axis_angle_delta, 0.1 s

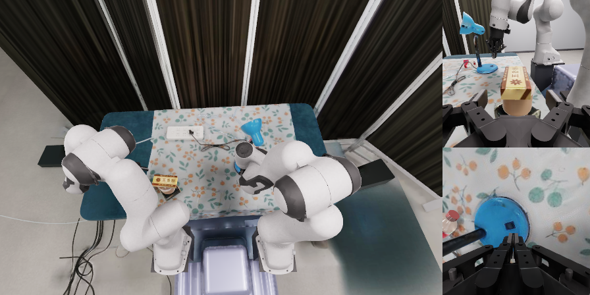R 346 -116 99, 23 -10 -97, -89 38 -25, 1. L 259 383 160, -8 -98 -19, -100 9 -3, 85. Camera -193 7 1229, 50 0 -86, 0 -100 0

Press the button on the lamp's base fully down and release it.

right position: 1.4 -0.3 -1.8; rotation: 0.17 0.06 -0.98 1.0; gripper: 0.0
left position: 0.3 1.4 1.8; rotation: -0.53 0.85 0.04 1.9; gripper: 8.5
